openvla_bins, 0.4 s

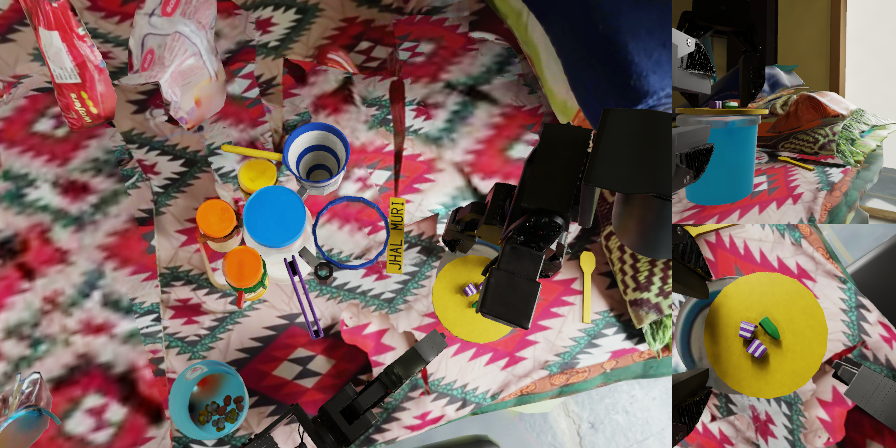R 198 45 776, 0 35 94, -94 -33 13, 62. L 121 148 743, 78 -58 22, 0 35 94, 29. Camera 865, 0 -35 -94

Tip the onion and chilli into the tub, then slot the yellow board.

130 124 123 128 128 128 192 136 123 130 128 128 127 92
